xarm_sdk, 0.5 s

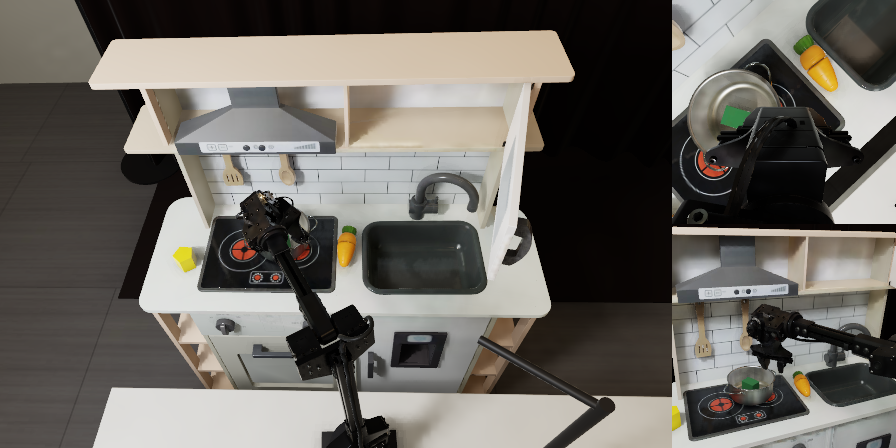R 353 104 107, 33 -32 -89, -71 -70 -1, 29. Camera -199 8 831, 62 2 -79, -1 -100 -4
arm.set_servo_cartesian([353.1, 103.5, 106.5, -179.1, -27.2, -45.7])
arm.set_gripper_position(491)

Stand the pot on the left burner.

arm.set_servo_cartesian([358.8, 101.8, 94.1, -179.8, -25.3, -45.3])
arm.set_gripper_position(510)
